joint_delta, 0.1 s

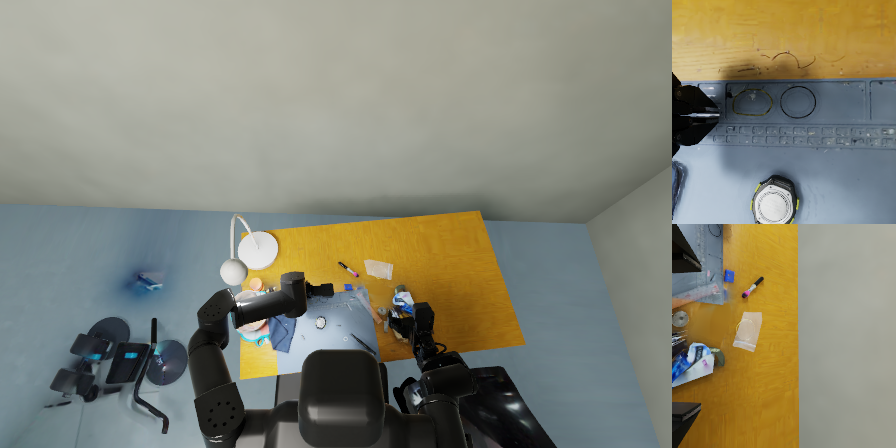R joints 28 -12 -11 -160 -28 79 -7, 353 -233 237, 78 11 -62, 14 -99 -1, 107. L joints -57 31 -94 -92 21 68 -36, 408 139 18, 0 0 -100, -99 -14 0, 3. Camera 75 17 1391, 45 -1 -89, 2 -100 2

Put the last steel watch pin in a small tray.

L500500500500500500500503
